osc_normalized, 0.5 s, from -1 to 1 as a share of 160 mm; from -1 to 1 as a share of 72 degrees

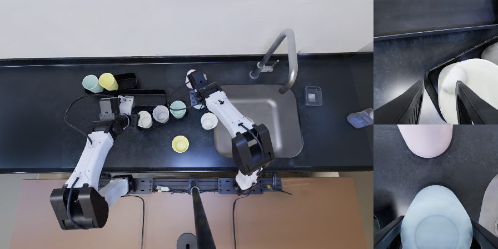R 408 -70 76, 32 4 -95, 14 -99 0, 61. L 310 230 93, 43 -17 -89, -17 -98 11, 33. Camera 89 -20 875, 23 1 -97, 0 -100 -2

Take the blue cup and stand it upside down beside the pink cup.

[0.000, -0.002, 0.000, 0.000, 0.000, 0.000, 0.57, 0.002, -0.001, 0.003, 0.000, -0.003, 0.000, 0.29]
